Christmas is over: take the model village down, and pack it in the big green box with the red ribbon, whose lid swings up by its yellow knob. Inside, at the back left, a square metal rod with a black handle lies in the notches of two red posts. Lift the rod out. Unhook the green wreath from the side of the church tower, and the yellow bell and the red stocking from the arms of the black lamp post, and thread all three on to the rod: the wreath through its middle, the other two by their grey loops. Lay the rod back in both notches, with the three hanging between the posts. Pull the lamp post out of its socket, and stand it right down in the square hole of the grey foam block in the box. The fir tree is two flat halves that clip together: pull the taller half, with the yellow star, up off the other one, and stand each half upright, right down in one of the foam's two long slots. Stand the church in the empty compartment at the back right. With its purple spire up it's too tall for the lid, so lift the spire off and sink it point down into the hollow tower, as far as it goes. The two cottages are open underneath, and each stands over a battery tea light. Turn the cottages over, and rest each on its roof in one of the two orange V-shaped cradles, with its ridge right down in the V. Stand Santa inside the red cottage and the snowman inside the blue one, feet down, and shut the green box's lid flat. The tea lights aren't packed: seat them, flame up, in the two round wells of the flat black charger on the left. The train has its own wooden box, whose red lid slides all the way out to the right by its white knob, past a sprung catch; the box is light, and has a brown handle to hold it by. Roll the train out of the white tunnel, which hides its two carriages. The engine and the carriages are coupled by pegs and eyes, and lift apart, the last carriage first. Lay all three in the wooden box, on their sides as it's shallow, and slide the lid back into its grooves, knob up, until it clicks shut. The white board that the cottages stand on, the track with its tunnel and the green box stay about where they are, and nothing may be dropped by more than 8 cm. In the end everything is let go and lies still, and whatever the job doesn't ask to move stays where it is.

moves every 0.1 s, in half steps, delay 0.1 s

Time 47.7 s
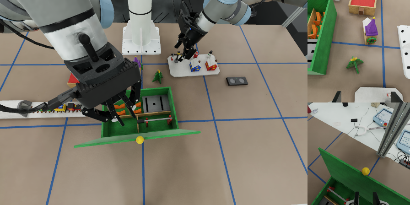C565 R488583276529590467424501435030 L537636382459591495486500599087

R487532524498462498500
R490538523498462498500
R490536521500468498500
R492540519500470500500
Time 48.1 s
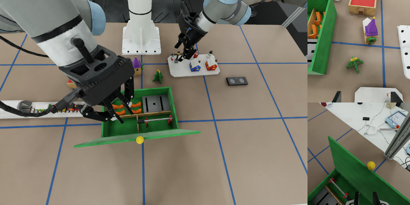C565 R487587279535589471435501424030 L537636382459591495486500599087

R492542519500472500500
R493546517500474500500
R495550517500474500500
R498552520500474500500
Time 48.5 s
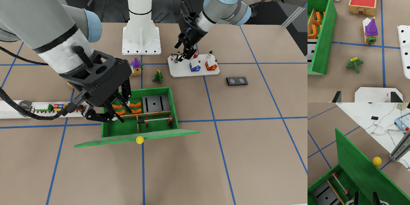C565 R486591280538589475444500417030 L537636382459591495486500599087

R499542518500478500500
R501544516500480500500
R501544516500482498500
R501548516500482498500
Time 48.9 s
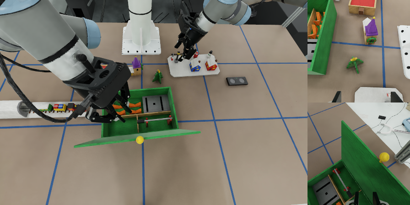C565 R486596282540589478451500413030 L537636382459591495486500599087

R501552518500480498500
R501554518500480500500
R501554518500480500500
R501550516500482500500
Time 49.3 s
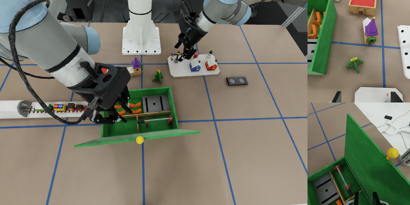C565 R486601283542589481458500409030 L537636382459591495486500599087

R501550516500482500500
R503550517500482500500
R503552519502482500500
R503554519502482500500
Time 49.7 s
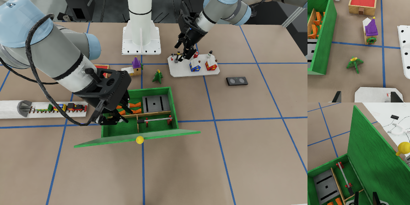C565 R486606285543589484465500406030 L537636382459591495486500599087

R503554519502482500500
R503554519500482500500
R503554519500482500500
R501548516500484500500
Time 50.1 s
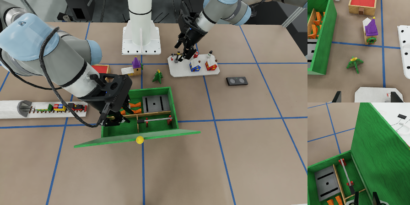C565 R486612286544589487472500404030 L537636382459591495486500599087

R501548516500484500500
R501548516500484500500
R503552517500482498500
R503554517500482498500
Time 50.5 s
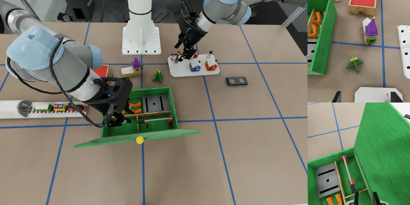C565 R486617287545589489478500403030 L537636382459591495486500599087

R503554519500482498500
R503554519502482500500
R501554518502482500500
R501548516502484500500
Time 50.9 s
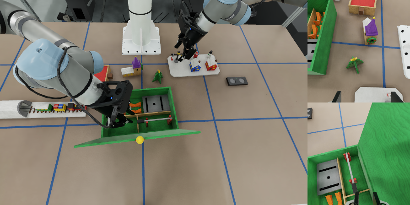C565 R486623289546589493485500401030 L537636382459591495486500599087

R501548516500484500500
R503548517500484500500
R503550517500482500500
R501550518500482500500
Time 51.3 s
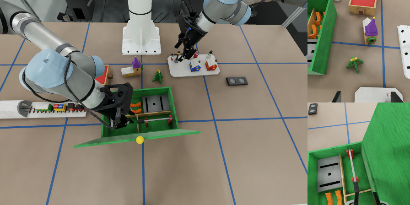C565 R486628290546589496491500400030 L537636382459591495486500599087

R501550518500482500500
R503546517500484500500
R503544517500486500500
R503540515500486500500
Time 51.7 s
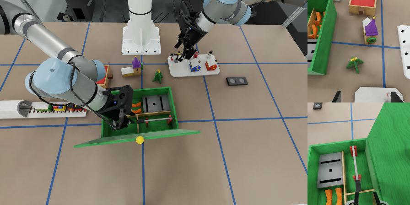C565 R486633292546589498498499400030 L537636382459591495486500599087

R503536515500488498500
R504528513500490498500
R504524513502490498500
R504522511502492500500
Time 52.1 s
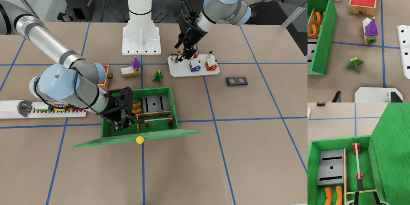C565 R486637293547588500502499400030 L537636382459591495486500599087

R504522511502492500500
R504522511500492500500
R504520511500492500500
R504518511500492500500
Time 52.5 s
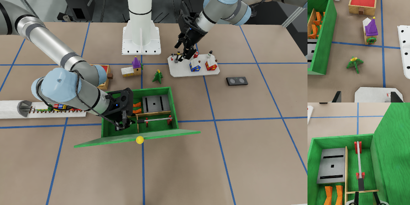C565 R486639293546589502505500400030 L537636382459591495486500599087

R504518511500494498500
R504516509500494498500
R504514509
R504514509500494500500
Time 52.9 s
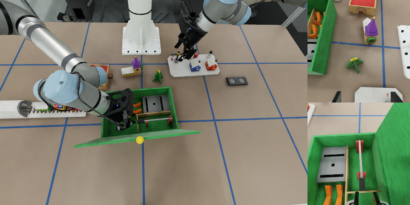C565 R486641294547588503507499400030 L537636382459591495486500599087

R504512509
R504512509
R504512509
R502512509502496500500
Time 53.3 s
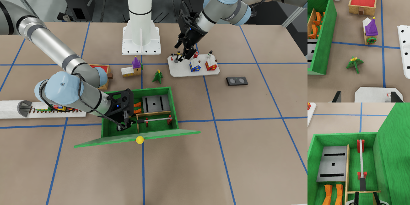C565 R487642294547588503508499400030 L537636382459591495486500599087

R502512509
R502512509500494500500
R504510509
R504510509
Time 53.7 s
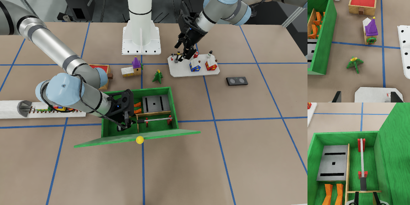C565 R486643294546589504510499400030 L537636382459591495486500599087

R504510509
R505510507500496498500
R503508507
R503508507
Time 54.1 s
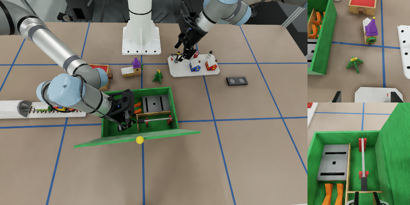C565 R486644294546588504511499401030 L537636382459591495486500599087

R503506507
R503504507
R503504507
R503502507
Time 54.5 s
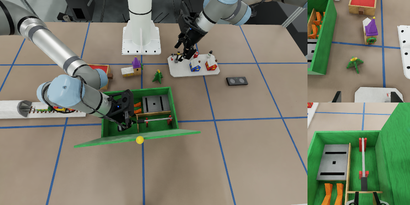C565 R487644295547588505511499401030 L537636382459591495486500599087

R503502505
hold
hold
hold
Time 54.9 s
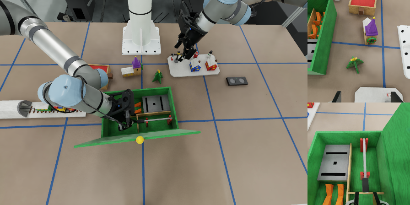C565 R487645295547588505512499401030 L537636382459591495486500599087

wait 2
R507510497
R511518498
R517526497
R518530499
R516528499
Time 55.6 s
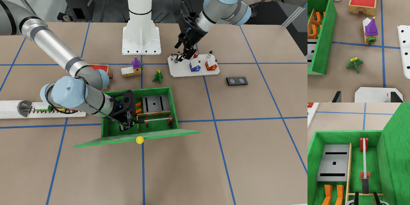C565 R488647295547588505512499401030 L537636382459591495486500599087

R516528499
R514526501
R514524501
R512524500
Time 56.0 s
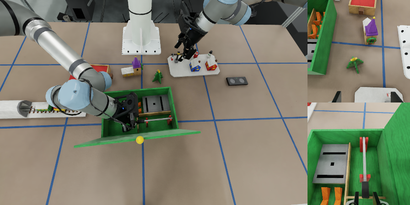C565 R490650295547588505512499401030 L537636382459591495486500599087

R512522500
R510520500
R510516500
R508514499
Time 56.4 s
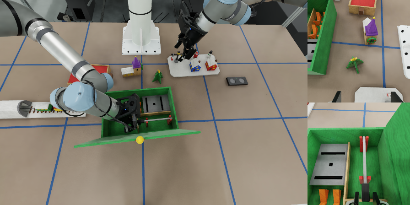C565 R492653295547588505512499401030 L537636382459591495486500599087

R508514499
R506512501
R506512501
R506512501
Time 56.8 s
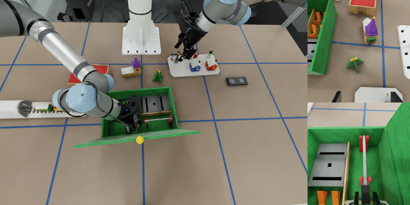C565 R492654295547588505512499401030 L537636382459591495486500599087

R506510501
R506510499
R504508499
R504508499
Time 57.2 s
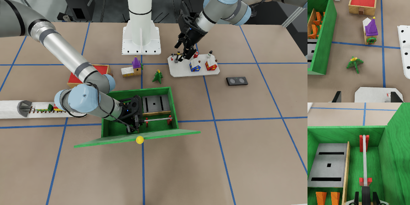C565 R493656295547588505512499401030 L537636382459591495486500599087

R504508501
R504508501
R504506501
R504506501
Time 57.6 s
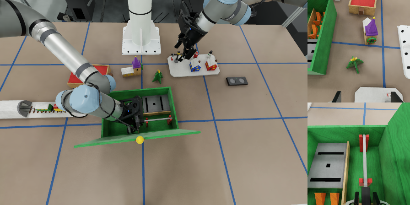C565 R494657295547588505512499401030 L537636382459591495486500599087

R504506501
R504508499
R504508499
R504506499
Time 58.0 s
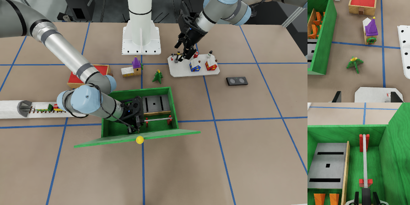C565 R494657295547588505512499401030 L537636382459591495486500599087

R502504500
R502502500500500500470
R500500500500500500470
R500500500500500500470
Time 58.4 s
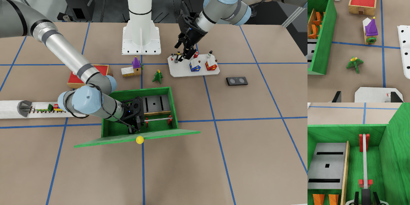C565 R494658295547588505512499401030 L537636382459591495486500599087

hold
R500500500500500500483
R500500500500500500483
R500500500500500500483
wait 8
R500488500 L488500500500500502467
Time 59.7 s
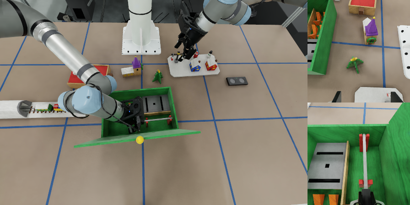C565 R494658295547588505512499401017 L537636382459591495486500599087

R500478500 L475500502500498502467
R500468500 L465500504499498504467
R498460500 L456502506
R494460497 L456502506500496502476
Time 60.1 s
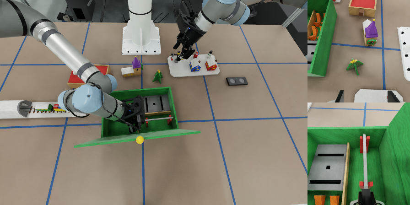C565 R495655296547588505512500401017 L534635382458590494486500599065

R494462497 L456502508500496502490
R492464499 L454502508
R492464501 L454502508499496504500
R491466502 L452502507
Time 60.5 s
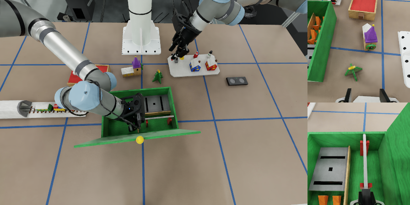C565 R495651296547588505512500401017 L529636383457590493484500599054

R491466502 L450500507499496504500
R491466502 L450500507
R491466502 L450500507499496504500
R491470502 L458502507
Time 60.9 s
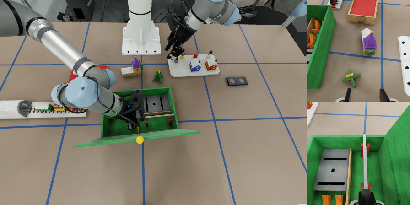C565 R495647297547588505512500401017 L523635383455589492483500598054

R490470508 L460504507
R487470514 L460508507500496502500
R484468519 L456510506
R482466523 L454512508500496502500
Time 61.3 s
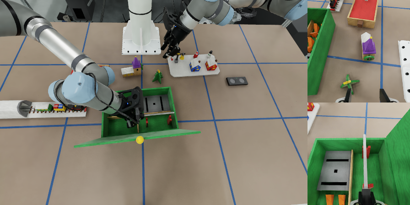C565 R494644298547588505512500401017 L518636384455589491481500598054

R481466527 L452514507500496502500
R481464527500502502490 L452514507499496504500
R480464529 L452514507
R482472521 L462512507
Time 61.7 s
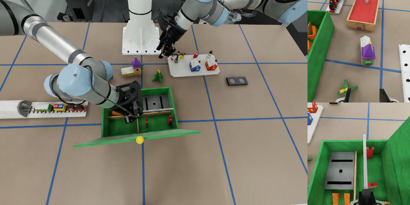C565 R492640302547588505512500401017 L513637385454588491480500598054

R481480525 L464516506500496502500
R480488529 L469522504
R477492534500502500490 L469530504
R478496541 L469534504500496502500
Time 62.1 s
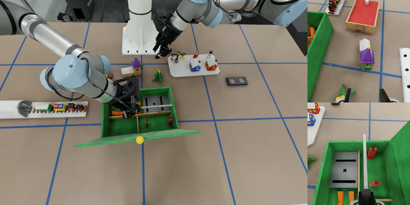C565 R490637305546588505511499401017 L509640386453588490478500598054

R478498545 L469536504
R477498547 L468538506
R475500546500502500490 L468538506499498504500
R479500539 L473532505
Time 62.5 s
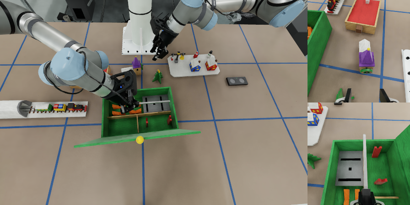C565 R488637310547588505511499401017 L505644386453588489477500597054

R479500539 L475530504
R479500539 L479526504
R478500543500502500490 L479526504
R478500545 L481526505500498502500
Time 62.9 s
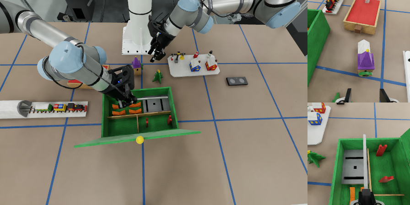C565 R486637315547588504510499401017 L502647386452587489477500597054

R478500545 L481526503
R477500547500504500490 L481526503
R477500547 L481526503
R479500539 L483522503
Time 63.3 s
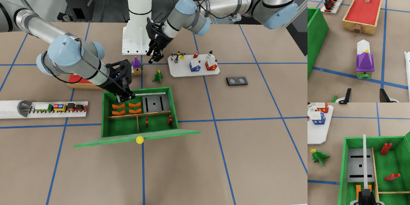C565 R483636320547588504509499400017 L500650387452587488476500597054

R479502539 L487516502
R479502539 L491510502
R478502541 L496504501
R478500545 L498502502
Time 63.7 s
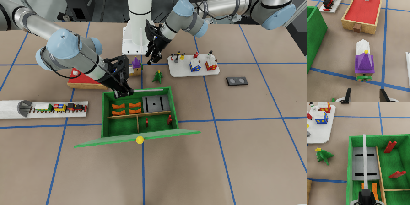C565 R481637325547588503508499400017 L499652387452587488476500597054

R478500545
R477500547500502500490
R477500547
R479500539
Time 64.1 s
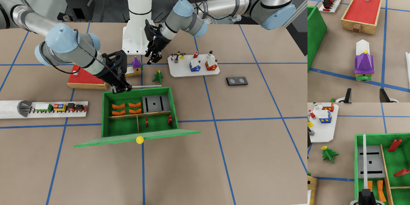C565 R479637330547588503508499400017 L499652387451587488476500597054

R479504539
R479506539502502500490
R478510541
R478510543
